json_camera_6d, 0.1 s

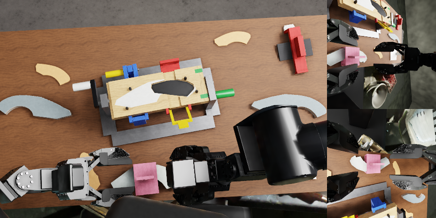R 27 155 924, -51 21 84, -9 -98 19, 50. L -75 148 899, 82 4 58, 10 98 -20, 49. Camera 1266, 0 -20 -98
{"right": {"position": [0.027, 0.155, 0.924], "rotation": [-0.856, -0.022, -0.516, -0.090, -0.977, 0.191], "gripper": 0.050}, "left": {"position": [-0.075, 0.148, 0.899], "rotation": [0.570, -0.215, -0.793, 0.096, 0.976, -0.196], "gripper": 0.049}}

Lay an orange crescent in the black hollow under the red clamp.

{"right": {"position": [0.027, 0.155, 0.924], "rotation": [-0.857, -0.020, -0.515, -0.092, -0.977, 0.191], "gripper": 0.050}, "left": {"position": [-0.074, 0.146, 0.894], "rotation": [0.571, -0.213, -0.793, 0.096, 0.976, -0.193], "gripper": 0.050}}
